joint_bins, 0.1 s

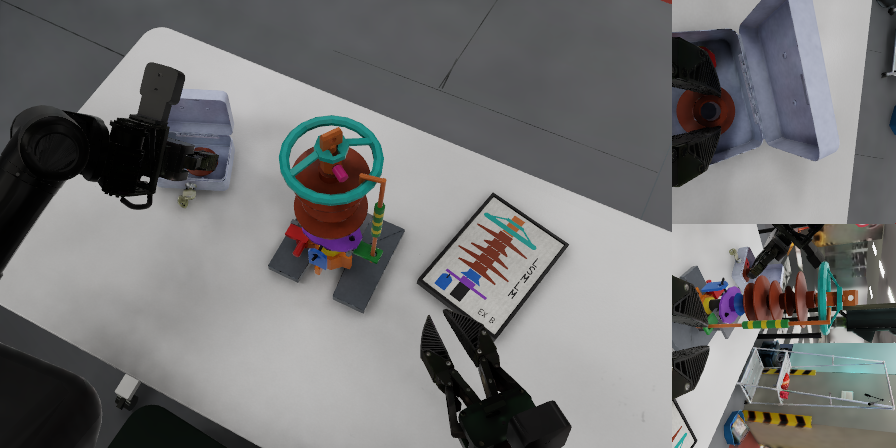R joints -25 -83 65 -111 -60 -27 13, 438 -200 204, 63 75 -21, 77 -64 0, 19. L joints -23 19 -4 -94 62 69 49, 564 278 44, 56 11 -82, 19 -98 0, 29. Camera 157 -213 954, 40 22 -89, 49 -87 0

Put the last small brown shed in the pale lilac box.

128 128 128 128 128 128 128 50 128 130 125 129 130 126 129 45
